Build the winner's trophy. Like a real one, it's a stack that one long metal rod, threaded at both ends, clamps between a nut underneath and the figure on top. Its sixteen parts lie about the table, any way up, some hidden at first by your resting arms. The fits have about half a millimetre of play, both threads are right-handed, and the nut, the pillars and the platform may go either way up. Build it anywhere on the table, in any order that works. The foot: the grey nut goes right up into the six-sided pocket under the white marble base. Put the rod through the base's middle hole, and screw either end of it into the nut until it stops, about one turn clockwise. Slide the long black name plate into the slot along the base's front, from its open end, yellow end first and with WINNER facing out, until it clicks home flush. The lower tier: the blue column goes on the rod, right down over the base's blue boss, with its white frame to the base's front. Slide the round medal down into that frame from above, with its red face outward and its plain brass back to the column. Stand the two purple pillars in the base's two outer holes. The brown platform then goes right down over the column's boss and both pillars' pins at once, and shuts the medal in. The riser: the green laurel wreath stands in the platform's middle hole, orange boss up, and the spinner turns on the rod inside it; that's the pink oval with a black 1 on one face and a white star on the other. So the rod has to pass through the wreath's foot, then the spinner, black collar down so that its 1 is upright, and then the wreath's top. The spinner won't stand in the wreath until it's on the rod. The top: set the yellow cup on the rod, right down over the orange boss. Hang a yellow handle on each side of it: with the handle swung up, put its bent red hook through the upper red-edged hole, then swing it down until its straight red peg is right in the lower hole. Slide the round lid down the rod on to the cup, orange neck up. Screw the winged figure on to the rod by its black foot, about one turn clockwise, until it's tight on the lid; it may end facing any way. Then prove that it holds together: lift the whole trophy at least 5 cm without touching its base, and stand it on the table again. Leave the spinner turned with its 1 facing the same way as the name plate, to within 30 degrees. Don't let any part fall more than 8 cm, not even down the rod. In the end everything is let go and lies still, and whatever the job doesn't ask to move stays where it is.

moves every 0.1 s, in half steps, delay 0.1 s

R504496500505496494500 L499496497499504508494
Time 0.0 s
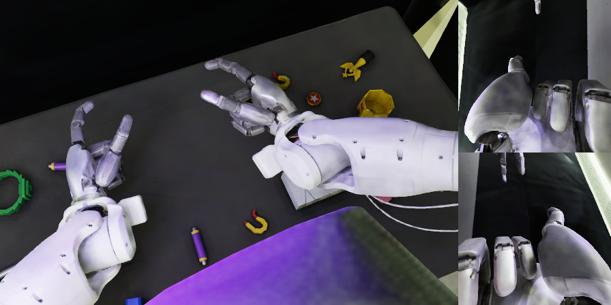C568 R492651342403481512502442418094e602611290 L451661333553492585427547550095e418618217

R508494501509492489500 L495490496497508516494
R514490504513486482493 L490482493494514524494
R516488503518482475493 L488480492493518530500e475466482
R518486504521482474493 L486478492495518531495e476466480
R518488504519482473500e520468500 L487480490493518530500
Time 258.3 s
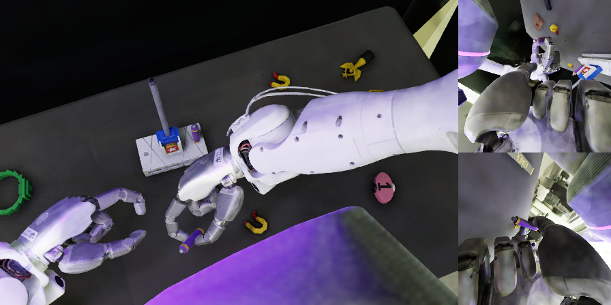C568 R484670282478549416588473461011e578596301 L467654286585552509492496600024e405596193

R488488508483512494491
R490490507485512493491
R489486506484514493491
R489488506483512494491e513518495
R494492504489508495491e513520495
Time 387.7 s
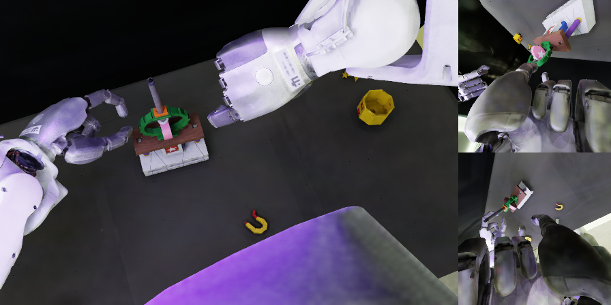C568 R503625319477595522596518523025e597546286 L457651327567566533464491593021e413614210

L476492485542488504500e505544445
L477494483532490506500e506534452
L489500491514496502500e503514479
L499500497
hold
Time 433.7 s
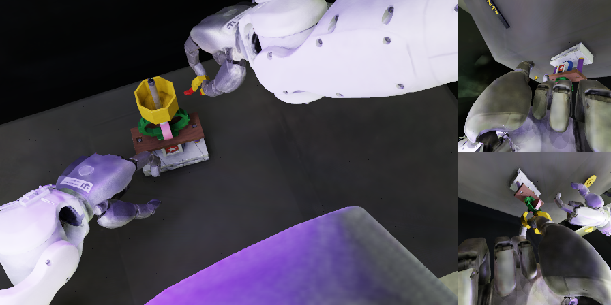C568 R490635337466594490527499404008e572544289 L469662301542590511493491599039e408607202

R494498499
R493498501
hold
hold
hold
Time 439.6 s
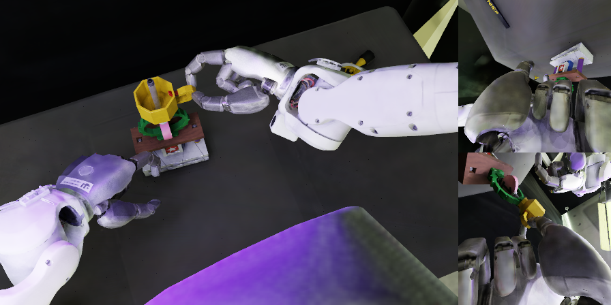C568 R486642336406528478522498402008e594584299 L469662301542590511493491599039e408607202

R500502500499500508495
hold
hold
hold
R502500501500500500518
R502500501500500500518
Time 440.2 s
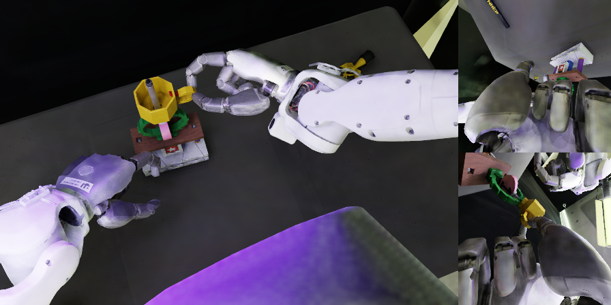C568 R486642336406525478522498403014e594587299 L469662301542590511493491599039e408607202

R502500501500500500513
hold
hold
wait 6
R518478504
R536458508
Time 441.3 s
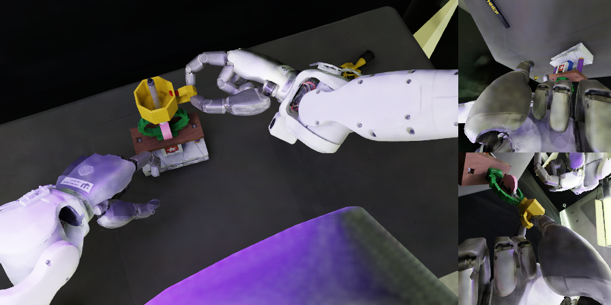C568 R489639336406525478522498403020e598584297 L469662301542590511493491599039e408607202

R537434510
R533420509
R519418506500500500520e546474477
R507424503500502500520e535482481
R502458501500502500511
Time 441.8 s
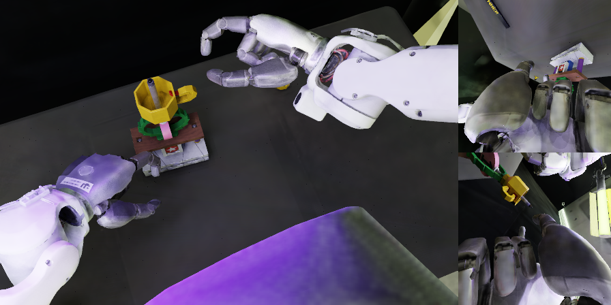C568 R494620338406525478522498402039e606578294 L469662301542590511493491599039e408607202

R500488500
hold
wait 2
R499516502501498494500e495500502
R499560511497498479500e480502511
R501616522493496457500e458504520
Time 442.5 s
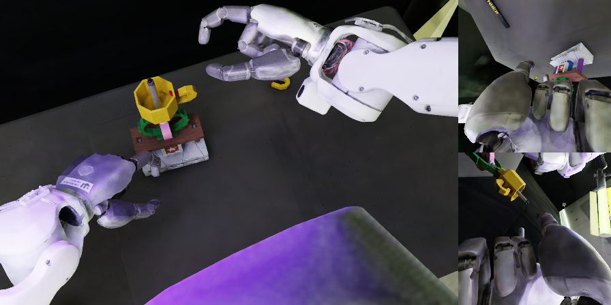C568 R494625339408531478522495403039e604577294 L469662301542590511493491599039e408607202

R513662530493496438500e437506528
R533688539498496422500e421510530
R557694548503496411500e408514528
R580676556508496405500e402518523
R594640569517498405500e401522514
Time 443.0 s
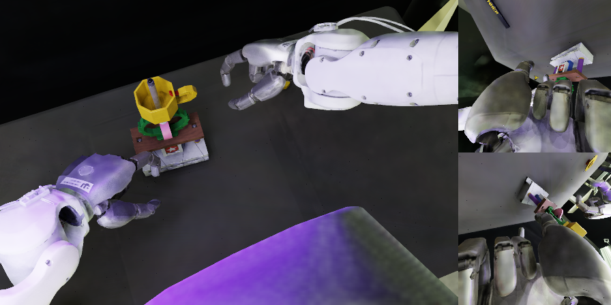C568 R510676353462590478513481403039e583581300 L469662301542590511493491599039e408607202

R594594578525498410500e404524507
R583550579528498418500e412524500
R565514576529498432500e425522496
R542494558525498450500e443518494
R520490533515500472500e467510496
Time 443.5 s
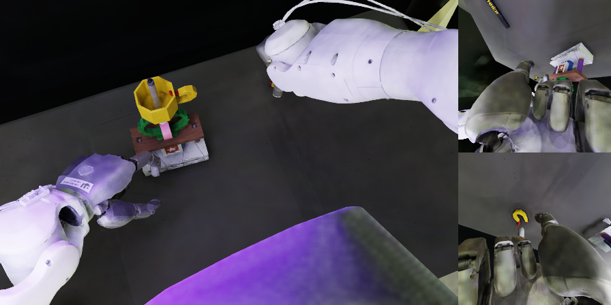C568 R527685371521598500507498400039e566585301 L469662301542590511493491599039e408607202

R506496511507500490500e487504499
hold
hold
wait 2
R502508501
R504514502
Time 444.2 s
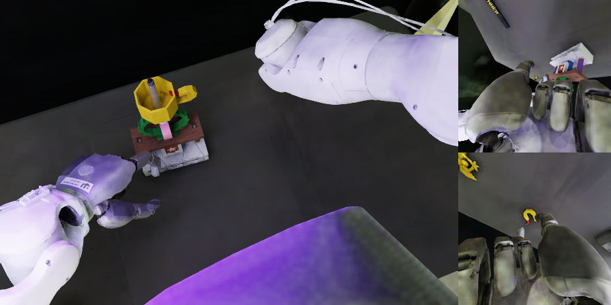C568 R528685372526597503507501400039e563587301 L469662301542590511493491599040e408607202

R504514500
R503512499
R504512502
R504512502
R503512499
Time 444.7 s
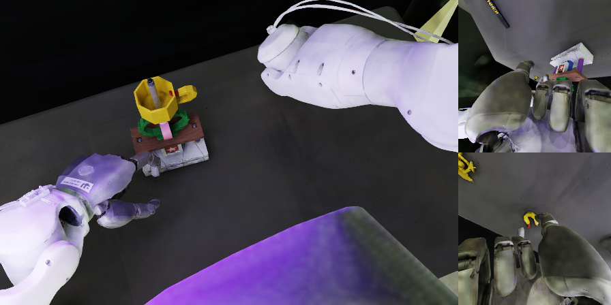C568 R530688373526597503506501400040e562589300 L469662301542590511493491599040e408607202

R500506500
R500506500e487500499
R500508500e486500498
R500506500
R500506500
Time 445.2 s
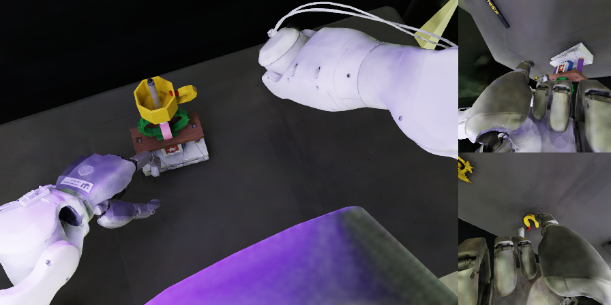C568 R530690373526597503507501400040e561590300 L469662301542590511493491599040e408607202

R500506500
R501508498
R501508498
R500504500
R500504500
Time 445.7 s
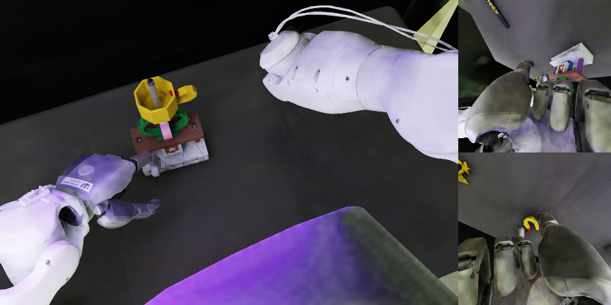C568 R531692373526597503507501400040e561591300 L469662301542590511493491599040e408607202

R500506500
R500508500
R500504500
R500502500500502500491
R500500500500502500491
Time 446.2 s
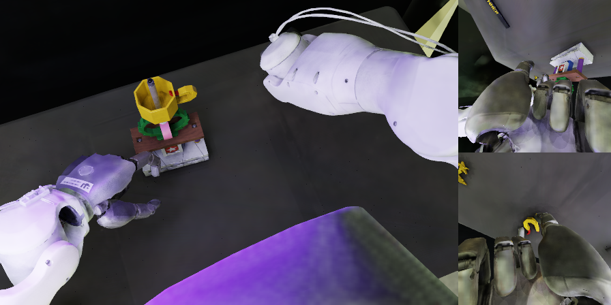C568 R531693373526597503506501400038e560593300 L469662301542590511493491599040e408607202

hold
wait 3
R498502499
R498506499
R500506500500500500468
R500502500500500500468e492496499
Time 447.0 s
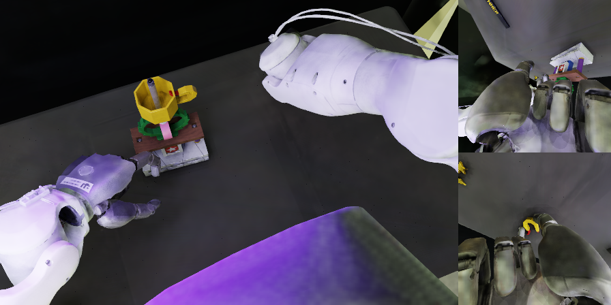C568 R531693373526597502506501400025e560593300 L469662301542590511493491599040e408607202

R500500500500500500477e492494499
R498500499500498500477
R498500499499498502477
hold
hold
